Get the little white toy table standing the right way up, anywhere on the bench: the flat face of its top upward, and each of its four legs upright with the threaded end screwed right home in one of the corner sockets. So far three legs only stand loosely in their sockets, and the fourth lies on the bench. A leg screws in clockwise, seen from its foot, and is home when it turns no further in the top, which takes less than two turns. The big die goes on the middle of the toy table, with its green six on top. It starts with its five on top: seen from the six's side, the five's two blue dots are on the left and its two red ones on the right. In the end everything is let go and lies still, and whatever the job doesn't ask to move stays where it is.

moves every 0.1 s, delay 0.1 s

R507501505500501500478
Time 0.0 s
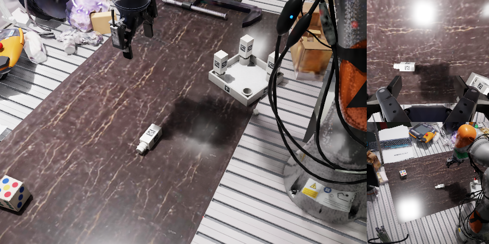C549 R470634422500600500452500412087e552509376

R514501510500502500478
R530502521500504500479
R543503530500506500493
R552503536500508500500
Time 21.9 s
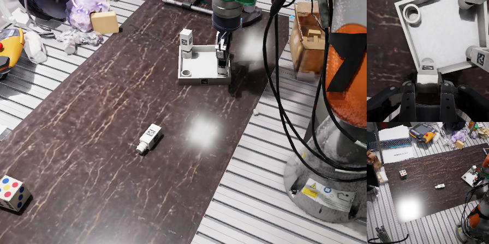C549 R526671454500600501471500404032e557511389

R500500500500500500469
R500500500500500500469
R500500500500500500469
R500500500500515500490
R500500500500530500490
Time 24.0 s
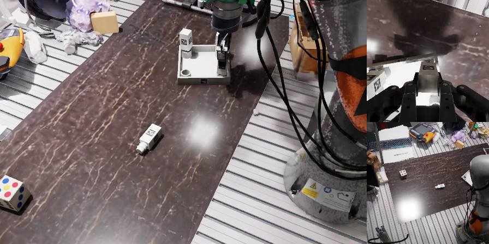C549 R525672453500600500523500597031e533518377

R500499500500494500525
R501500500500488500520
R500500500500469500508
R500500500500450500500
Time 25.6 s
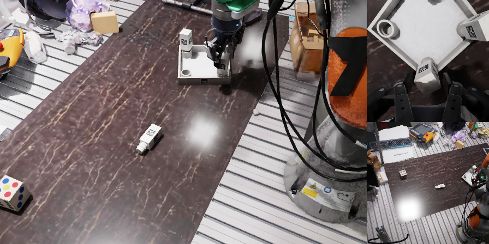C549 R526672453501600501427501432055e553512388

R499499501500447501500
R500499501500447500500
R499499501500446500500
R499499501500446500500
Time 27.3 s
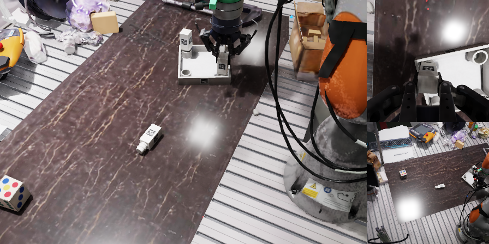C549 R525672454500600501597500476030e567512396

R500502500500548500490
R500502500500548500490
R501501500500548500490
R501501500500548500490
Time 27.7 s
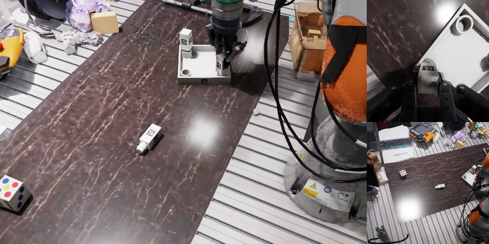C549 R525672454500600501551501414031e562512394

R501501500500548500490
R500502500500548500490
R500502499500548500490
R501502499500548500490
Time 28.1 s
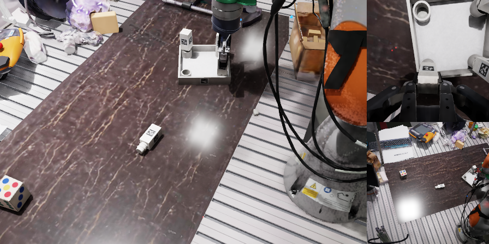C549 R525673454500600501478501402031e558512391

R501503499500548500490
R501504499500548500490
R501503498500548500490
R501505499500576500490e480504492
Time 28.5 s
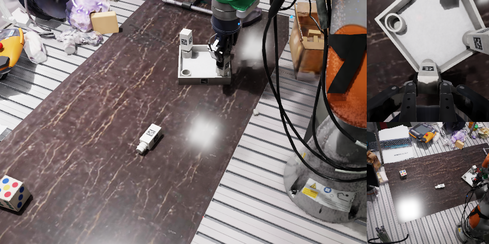C549 R525673454500600501441500419030e555512390

R502506499500575500490e477505491
R502505498499573500490e477505490
R503506499499565499490e477506491
R503504499500537499490e484504494
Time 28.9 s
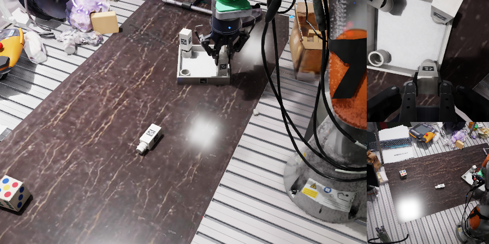C549 R525673454499600501401499483031e551512387

R503507499499554499490e480506494
R504507498499534498490e483505496
R504506498500514498490e490503499
R503506498500512499490
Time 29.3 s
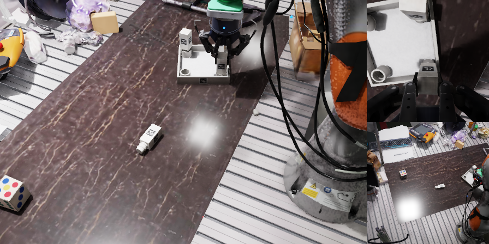C549 R525673454499600501402499518031e548513386

R503507499500516499490e491503499
R503506497499511499490
R503507498500516499490e489504499
R503505499500510499490
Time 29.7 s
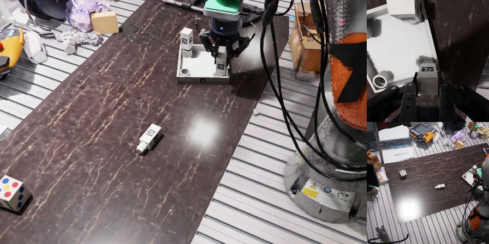C549 R525673454499600501405499532031e547513385

R503507499500515499490e488504498
R503506498500511499490e489504498
R503507498499514500490e488504498
R504506498499510499490
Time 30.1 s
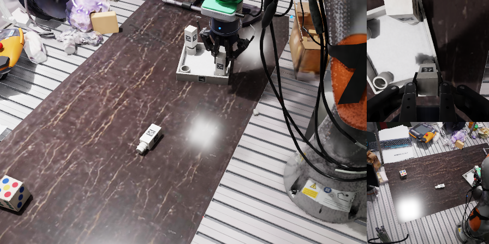C549 R525674454499600501411499545031e545514385

R503506497499511499490e493503500
R503505498499511499490e492503499
R503505498500507499490
R503508499500509500490e492504501
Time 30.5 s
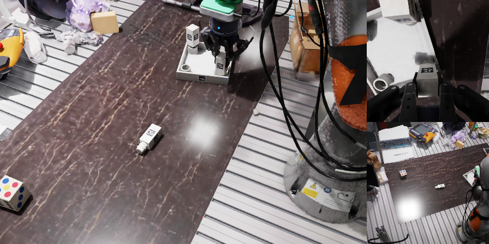C549 R525674454500600501414499551031e544514384

R503507498
R502507499e494503501
R500500500500500500490
R500500500
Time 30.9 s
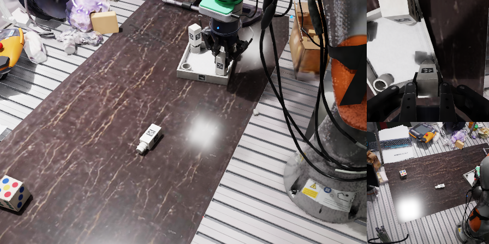C549 R525674454500600501418499557031e544514384

hold
hold
hold
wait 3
R500500500500499500525
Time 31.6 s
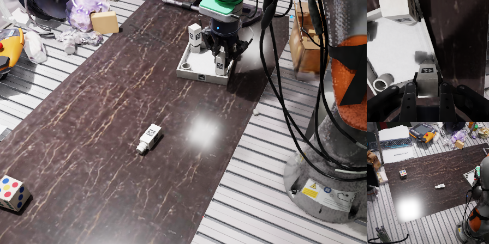C549 R525674454499600501418499557031e544514384

R500499500500499500525
R500495500499493499527
R500490500499486498522
R497478503500471499510
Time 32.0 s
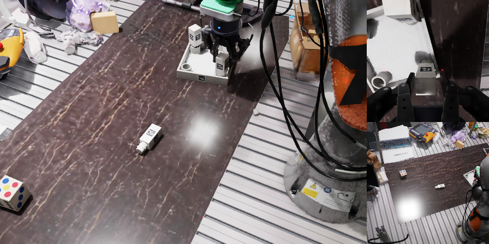C549 R526673453501600500414501551052e546513384

R496469504500458501500
R491466512500453502500
R488468518500452502500
R484474525500452501500
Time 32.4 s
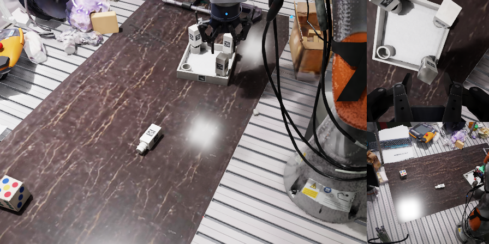C549 R524662455501600500401501490057e552511383

R483479530500452501500
R482485532500452501500
R483489533500452501500
R482492533500451500500
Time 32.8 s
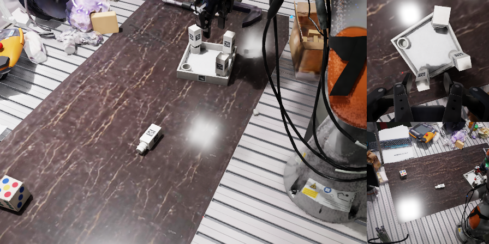C549 R518653467500600500434500425057e554512389

R482493533500452500500
R481497533500452500500
R482500534500452500500
R483507530499453500500
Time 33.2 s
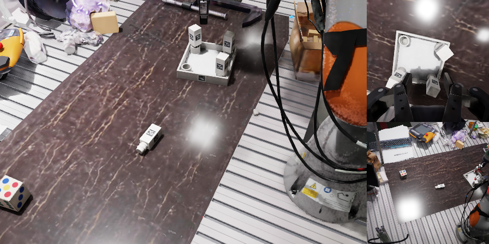C549 R511650480501600501503501400057e552517400

R484513527499455500500
R489515518499468500500
R494513509499481501500
R498507504499491500500
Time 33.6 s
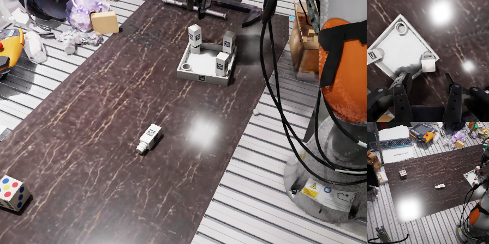C549 R506653489500600500556500417057e551523410

R499503502
R498501501
hold
hold
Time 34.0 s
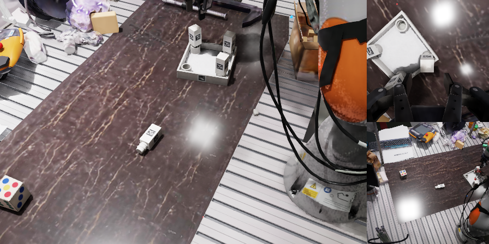C549 R505655490501600500560499420057e551524412

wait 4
R500508499
R500515498500499501500
R501526496
R502531495500499500500
R502530495
